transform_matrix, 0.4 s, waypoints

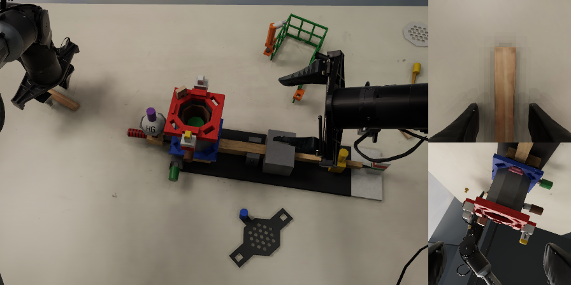R 298 -95 204, 28 81 -51, -94 12 -31, 86. L 454 343 24, 8 15 -99, 85 -52 -1, 43. Camera -4 23 705, 44 -2 -90, -1 -100 1
right matrix: 0.192 -0.942 0.277 0.298 -0.570 0.122 0.812 -0.095 -0.799 -0.314 -0.514 0.204; gripper: 0.086
left matrix: 0.515 0.853 0.081 0.454 0.841 -0.522 0.145 0.343 0.166 -0.007 -0.986 0.024; gripper: 0.043

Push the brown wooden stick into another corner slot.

right matrix: 0.193 -0.942 0.275 0.297 -0.570 0.121 0.813 -0.095 -0.799 -0.314 -0.514 0.204
left matrix: 0.521 0.849 0.089 0.455 0.837 -0.528 0.144 0.343 0.170 -0.001 -0.986 0.017; gripper: 0.027
